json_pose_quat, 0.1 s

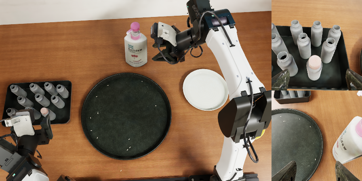R 420 -57 237, 7 76 -65, 99 -10 -1, 47. L 243 359 142, 87 1 -48, 3 -100 4, 68. Camera 24 20 891, 37 0 -93, -5 -100 -2
{"right": {"position": [0.420, -0.057, 0.237], "rotation": [0.284, -0.675, -0.607, -0.309], "gripper": 0.047}, "left": {"position": [0.243, 0.359, 0.142], "rotation": [0.010, 0.861, 0.022, 0.508], "gripper": 0.068}}

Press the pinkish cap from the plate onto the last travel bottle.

{"right": {"rotation": [0.284, -0.674, -0.608, -0.309], "gripper": 0.048}, "left": {"position": [0.243, 0.363, 0.164], "rotation": [0.002, 0.854, 0.006, 0.521], "gripper": 0.070}}
